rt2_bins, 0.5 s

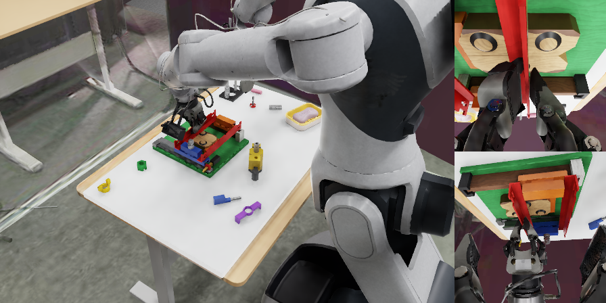R 436 -152 165, 5 37 -93, -99 15 1, 108. L 480 -10 71, -1 -25 -97, 100 -2 0, 3. Camera -219 846 883, 43 -64 -64, -83 -56 0

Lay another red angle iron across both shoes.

0 128 128 128 128 128 128 25 129 127 127 127 128 129 255
